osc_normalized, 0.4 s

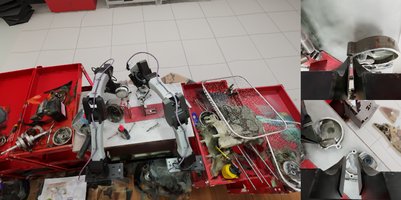R 517 20 133, 54 55 -63, 72 -69 2, 21. L 479 128 53, 1 -15 -99, 93 -37 7, 5. Camera -130 -44 974, 51 -2 -86, -9 -100 -3

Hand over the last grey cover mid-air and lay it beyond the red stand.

[-0.137, -0.285, 0.029, -0.028, 0.176, -0.411, 0.49, 0.009, -0.012, -0.153, -0.040, 0.025, 0.094, 1.00]
